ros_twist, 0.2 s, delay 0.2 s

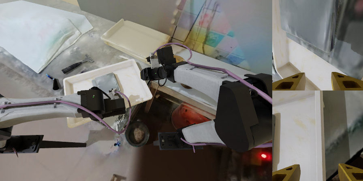R 341 -245 98, 44 46 -77, 32 -88 -34, 43. L 198 4 98, 61 27 -75, -64 -39 -66, 29. Camera -21 -177 615, 46 -1 -89, -2 -100 0

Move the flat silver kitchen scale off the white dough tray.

right_twist: {linear: {x: 0.000, y: 0.000, z: 0.000}, angular: {x: 0.00, y: 0.00, z: 0.00}}
right_gripper: {position: 0.042}
left_twist: {linear: {x: -0.001, y: 0.002, z: -0.002}, angular: {x: 0.03, y: 0.02, z: 0.01}}
left_gripper: {position: 0.028}
